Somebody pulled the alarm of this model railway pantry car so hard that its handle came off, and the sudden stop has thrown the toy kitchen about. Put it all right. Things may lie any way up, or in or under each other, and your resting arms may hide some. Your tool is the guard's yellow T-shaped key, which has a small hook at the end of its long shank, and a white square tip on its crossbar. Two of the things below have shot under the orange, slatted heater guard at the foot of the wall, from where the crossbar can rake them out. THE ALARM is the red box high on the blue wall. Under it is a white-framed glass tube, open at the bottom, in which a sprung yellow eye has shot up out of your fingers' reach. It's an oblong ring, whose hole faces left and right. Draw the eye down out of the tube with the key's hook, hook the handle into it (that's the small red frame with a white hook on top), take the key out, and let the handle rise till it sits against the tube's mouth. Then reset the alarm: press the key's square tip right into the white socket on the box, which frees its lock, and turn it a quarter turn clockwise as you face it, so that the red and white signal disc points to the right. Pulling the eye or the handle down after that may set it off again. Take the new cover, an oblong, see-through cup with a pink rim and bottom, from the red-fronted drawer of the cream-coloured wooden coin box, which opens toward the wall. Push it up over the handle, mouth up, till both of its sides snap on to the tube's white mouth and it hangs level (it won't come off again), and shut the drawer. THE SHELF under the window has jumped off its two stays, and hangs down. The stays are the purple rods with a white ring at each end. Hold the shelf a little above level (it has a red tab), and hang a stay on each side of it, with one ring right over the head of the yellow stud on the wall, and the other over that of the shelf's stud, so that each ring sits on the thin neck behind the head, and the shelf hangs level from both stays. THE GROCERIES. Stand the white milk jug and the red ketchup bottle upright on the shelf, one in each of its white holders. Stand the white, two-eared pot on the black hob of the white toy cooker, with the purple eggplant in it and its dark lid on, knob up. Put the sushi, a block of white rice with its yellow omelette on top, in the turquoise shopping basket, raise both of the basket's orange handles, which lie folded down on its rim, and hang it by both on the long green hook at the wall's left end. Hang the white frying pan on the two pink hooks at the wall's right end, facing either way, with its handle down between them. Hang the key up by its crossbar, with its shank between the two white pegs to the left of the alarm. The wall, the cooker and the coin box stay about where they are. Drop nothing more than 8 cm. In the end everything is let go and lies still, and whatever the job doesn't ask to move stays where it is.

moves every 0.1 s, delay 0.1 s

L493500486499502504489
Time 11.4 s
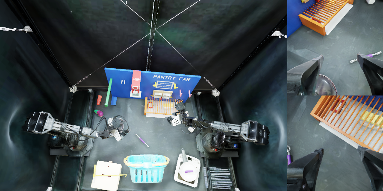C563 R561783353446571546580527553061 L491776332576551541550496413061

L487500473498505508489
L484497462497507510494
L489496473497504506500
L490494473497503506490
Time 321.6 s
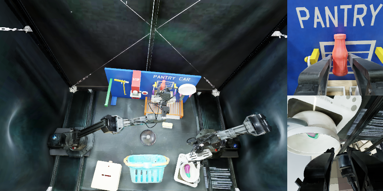C563 R604787270517586452597493522022 L547743393505504600600500495028

L492500516497497499500
L492501517497497500500
L492500515497497499500
L492501516497497499500
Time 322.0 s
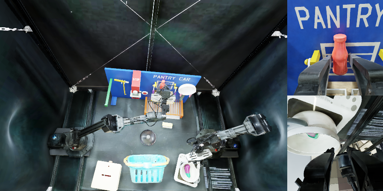C563 R604787270517586452597493522022 L547743394505507600600500495028

L492501517497497499500
L491501518498497500500
L491500516
L491500516
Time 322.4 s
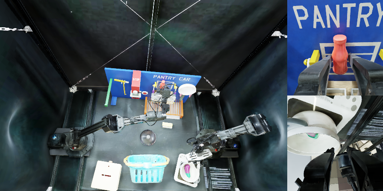C563 R604787270517586452597493522022 L547743395505510599600500495028

L491500516
L491499516
L491499515
L491499515
L492499514
L491499514
L491499514
L492500514
L492499513
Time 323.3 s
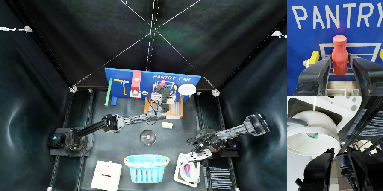C563 R604787270517586452597493522022 L546743396504510599600500496027

L493499510
L500500500500500500500
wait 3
L498502489500500500490
L497504477501501499490
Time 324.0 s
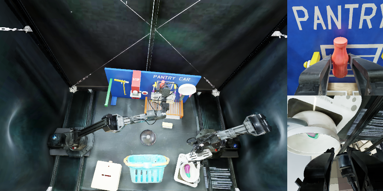C563 R604787270517586452597493522022 L546744396504510599600500496026

L496505468501502499474
L499503459502504499474
L502508459502505499474
L503512466502504499490
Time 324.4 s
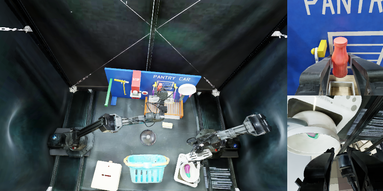C563 R604787270517586452597493522022 L542749392502509600600500498026

L505511471501504499490
L507507474501504499490
L508506475501505499490
L508505477500504499490
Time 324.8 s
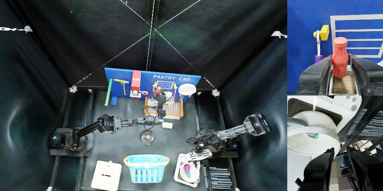C563 R604787270517586452597493522022 L541754390502508600600500498026

L508505477500504499490
L509507477499504499490
L508510478499504500490
L509511478499504500490
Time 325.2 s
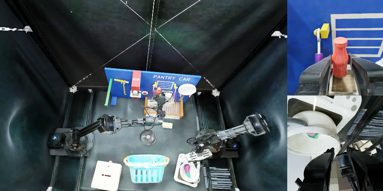C563 R604787270517586452597493522022 L541755390503506600600499497026

L509514478498504501490
L509516478498504501490
L509516478498504501490
L508515479497503501490
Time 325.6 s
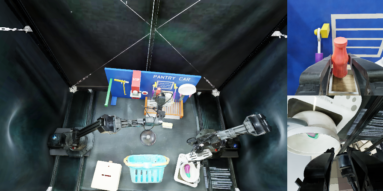C563 R604787270517586452597493522022 L541755390503505600600498497026

L508515479497503501490
L509515479497503501490
L509515479497503501514
L509515479497503501511
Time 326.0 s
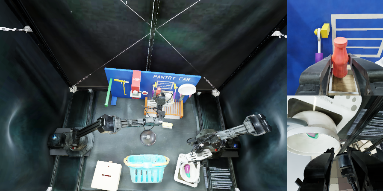C563 R604786270517586452597493522022 L541755390503505600600498497027

L509515479497503501508
L505510484498502501500
L505506486
L505502489
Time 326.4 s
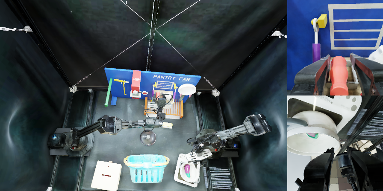C563 R604786270517586452597493522022 L542759387504508600600499496035

L504500491
L504499493
L502498496
L501498499
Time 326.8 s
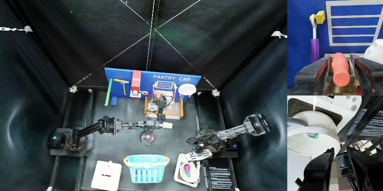C563 R604786270517586452597493522022 L543759385505508600600499495035

hold
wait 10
R493496511509501500500 L499498489
R485494524517501501500 L498497480
R479491530521500503508 L498494467
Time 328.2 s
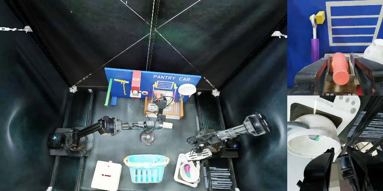C563 R602786274516590460598491519022 L543759383505508600600500495035

R477490532523499503508 L498490460
R478490531523499503508 L497487457
R479491530522498503500 L496487457
R484493521515498503500 L495490468
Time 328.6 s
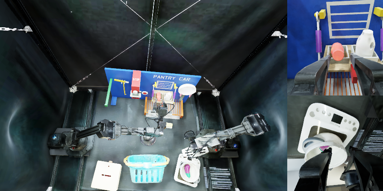C563 R595783285514598485598488516032 L543757369505508600600500495035

R484492522515499503500 L488496471494500500500
R482491525518500503500 L481500470488500501500
R485493520515499502500 L482500476488500501500
R483492522517499502500 L479503474485501501500
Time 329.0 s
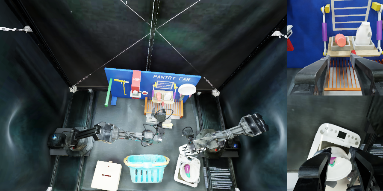C563 R590782291512599501598488515032 L539757360505515599600500494035

R480490527520500503500 L474510473481501502500
R485492520515499503500 L480506481486500501500
R484491521515499503500 L479508480485501502500
R481490525518499503500 L475512476482501503500
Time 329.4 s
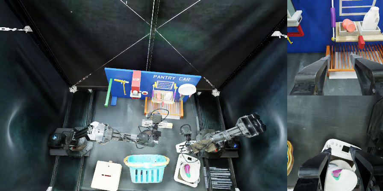C563 R584780300511597522598487512032 L532760352505535594600500494035

R484491520514500502500 L481507481486501502500
R483490521516500503500 L480508479485501502500
R480489526519500504500 L475513475482501503500
R485491519515499503500 L480509480486501502500
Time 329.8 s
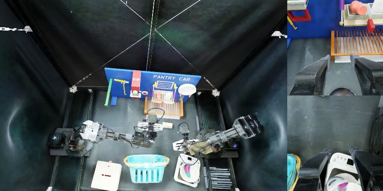C563 R580778307509592538599486509032 L525763346505550586600501494035

R484490521516499503500 L479510479485501502500
R480488526519499503500 L475513475481501503500
R484490520515500503500 L480509481486501502500
R483489521516500503500 L479511479485501503500
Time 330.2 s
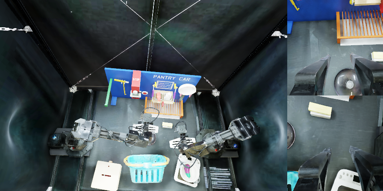C563 R574776315508583556599486507032 L518766339505566575600501493035

R480487526519500504500 L475515474482501504500
R484489520514500503500 L481511480486501503500
R483488522516500504500 L479512478485501502500
R480486528520500504500 L474514474482501503500
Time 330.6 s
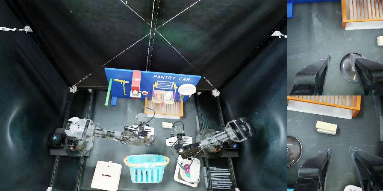C563 R569773322505570571599487505032 L511769331503580560600501492035

R485489522515500503500 L480511481486501503500
R484487524516500503500 L479512480485501503500
R481485528519500504500 L474515477481501503500
R485488522515501504500 L479512483486500503500
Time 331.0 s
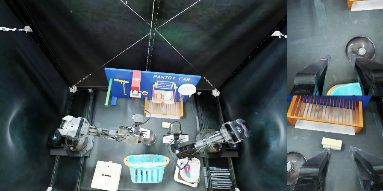C563 R563771331504554584599488503032 L503772322503590543599502490035

R484487523516500504500 L479513482485500503500
R481485527520500504500 L474516476481500504500
R485486521515500504500 L480513482485500503500
R484486523516500504500 L478513481485500503500
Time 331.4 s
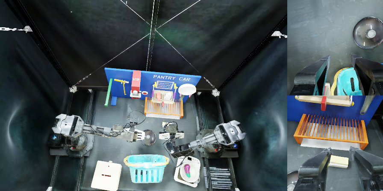C563 R558769338503538592599489501032 L496775316501597526599502489035

R481484526519500504500 L474516476482500503500
R485487521515500503500 L480513482486500503500
R485485522516500504500 L479513481484499503500
R482483526520500505500 L474516475481500504500
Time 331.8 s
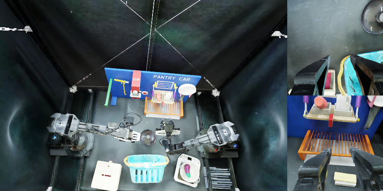C563 R553767345502523597600491500032 L490778310500599510599501488035

R486486520515500504500 L480513481485500503500
R486485523516500504500 L479513480484499504500
R481483525519500504500 L474515475481500504500
R486485520515500504500 L480513481485499503500
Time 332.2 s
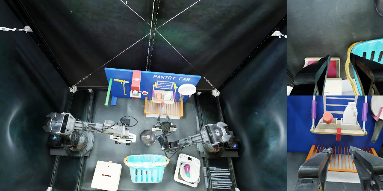C563 R547764353502501600600493498032 L482781301497599488599501487035

R487484522516501504500 L479514480484499504500
R482482524520500505500 L474515475481500504500
R487484519516500504500 L480512480485499504500
R495488511508500503500 L481512481486498504500
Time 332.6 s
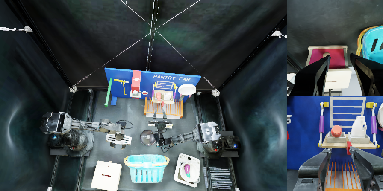C563 R542762361503482598600496496032 L475784295496595471599500486035

R497490502503499503500 L480512480485499504500
R498490499502499503500 L480512480485499504500
R498491499502499503500 L487509486489498503500
R499491498502499503500 L488509488491498504500
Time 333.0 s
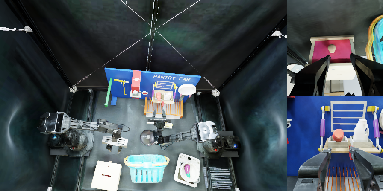C563 R542761362503480598600496497032 L470786289494590457599500485035

R499493499 L488509489491499503500
R500494499 L488509489491499503500
R500495500 L490507490492498503500
R500496500 L491506491493498504500
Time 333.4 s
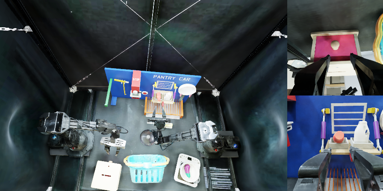C563 R541760362502479598600497497032 L467787286493587451599499485035

R500496500 L491507491494499504500
R500498500 L491507492494499504500
L491507492494499503500
L493507494495498503500
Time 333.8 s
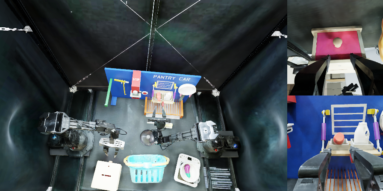C563 R541759362502479598600498497032 L465788284493584446599499484035

L496506496496498503500
L497505497497498503500
L497505497498498504500
L497505498498499503500
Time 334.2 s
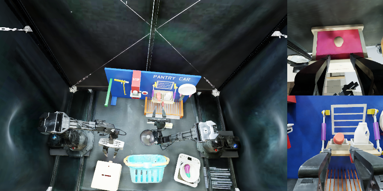C563 R541759362502479598600498497032 L465788283493583444599498485035

L497505498498499503500
L497504498499499503500
L498503499
L499502499
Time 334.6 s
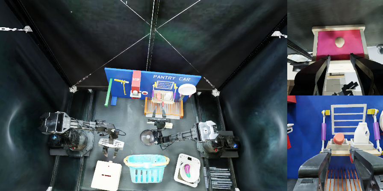C563 R541759362502479598600498497032 L464789283492582443599500485035

hold
hold
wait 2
R501498513
R501495526499500501500
